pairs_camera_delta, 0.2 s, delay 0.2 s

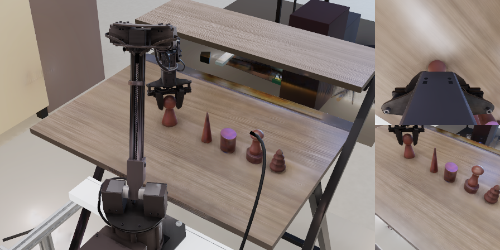R -42 -51 1142, -1 81 59, 98 -10 14, 31. Camera 680, 0 -81 -59

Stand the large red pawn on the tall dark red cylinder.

position x=+7 y=-20 z=-17 rotation rx=+0.1 ry=+0.1 rz=+0.2 grip=-31
